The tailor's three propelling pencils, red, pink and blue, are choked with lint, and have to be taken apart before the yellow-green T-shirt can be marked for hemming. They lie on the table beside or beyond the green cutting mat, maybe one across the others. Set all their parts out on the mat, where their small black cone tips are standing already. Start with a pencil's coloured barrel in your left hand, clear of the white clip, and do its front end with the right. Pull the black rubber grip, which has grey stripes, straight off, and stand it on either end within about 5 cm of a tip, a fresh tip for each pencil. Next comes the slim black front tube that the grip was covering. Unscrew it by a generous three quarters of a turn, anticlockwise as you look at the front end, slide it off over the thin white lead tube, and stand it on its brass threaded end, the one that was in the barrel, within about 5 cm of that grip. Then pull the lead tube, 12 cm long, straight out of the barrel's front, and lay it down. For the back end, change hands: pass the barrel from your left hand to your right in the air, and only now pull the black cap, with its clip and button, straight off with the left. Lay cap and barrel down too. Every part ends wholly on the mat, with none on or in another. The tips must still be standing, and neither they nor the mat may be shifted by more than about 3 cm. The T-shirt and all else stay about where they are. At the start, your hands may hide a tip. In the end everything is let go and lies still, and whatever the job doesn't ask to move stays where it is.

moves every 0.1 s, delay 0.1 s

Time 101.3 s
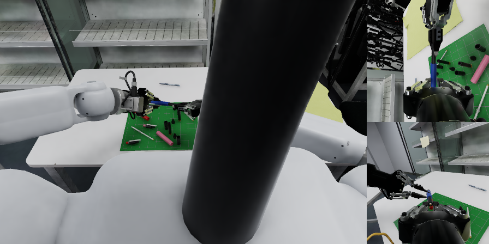C545 R485636411418530549555516582010e623608325 L473643418545562564489575435014e376568313

R498497498545483473491
R498497498544483473491e502489506
R497497498544482472491e501490505
R497497497545482472491
R497497497545483473491
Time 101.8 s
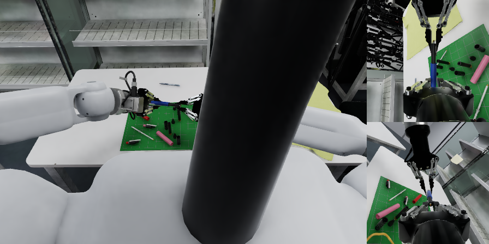C545 R486637411418531549513427567010e625601329 L473643418545562564489575435014e376568313

R497498497544483473491
R497498496544482472491
R497498496544482472491
R497499496544482473491e500493503
R497499496544482473491e500495502
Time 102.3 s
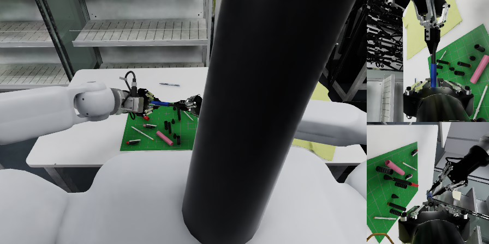C545 R486637411418530549458411484011e625592333 L473643418545563564489575434014e376568313

R498500496544483473491
R498500496545483472491
R499500496544483472491
R499500497544483472491
R499501497544483472491
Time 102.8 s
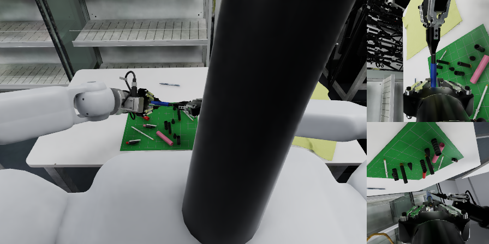C545 R486636411418529549445484418011e625587335 L474643418545563564489575434014e376568313

R499501498542484473491e499492503
R499501498540485474491e499494503
R499501499529489481491
R499501499519493488491
R499501499509496494527
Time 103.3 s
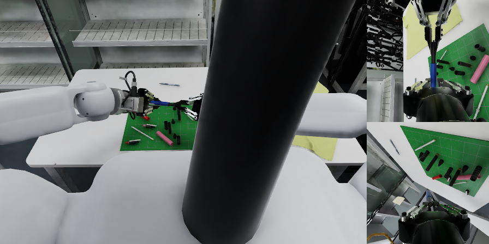C545 R486635411417529548476559423011e625582337 L473643418545562564489575435014e376568313

R499501499502499498527
R500501500500500500521
R499501499500499500506
hold
R500502500
